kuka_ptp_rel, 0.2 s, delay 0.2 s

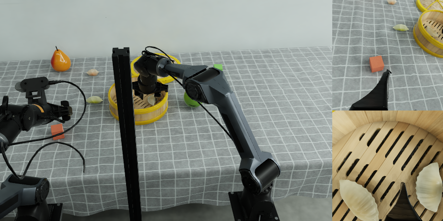R joints 37 135 -111 -21 58 56, 461 -26 40, 39 -9 -92, -20 -98 1, 45. L joints -13 34 -26 0 33 -14, 217 253 187, 76 -17 -63, -9 -98 16, 81. Camera -612 -3 862, 77 -6 -64, -8 -100 0

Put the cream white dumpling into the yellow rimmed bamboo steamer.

R: PTP_REL {A1 0.00, A2 -0.56, A3 -0.76, A4 0.33, A5 1.08, A6 -0.61}
R: GRIP(45.6)
L: PTP_REL {A1 -1.62, A2 8.73, A3 -7.07, A4 1.47, A5 1.85, A6 -2.08}
L: GRIP(70.3)
